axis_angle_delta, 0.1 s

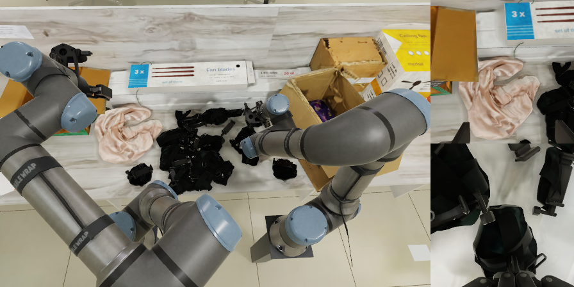R 539 -246 58, 47 0 -88, 84 31 45, 0. L 376 366 402, 46 -1 -89, -1 -100 1, 88. Camera -150 11 1007, 50 -3 -87, -4 -100 2

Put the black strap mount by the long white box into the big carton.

right position: 0.0 0.0 0.3; rotation: 0.87 0.25 0.43 0.1; gripper: 0.0
left position: 0.0 0.0 0.0
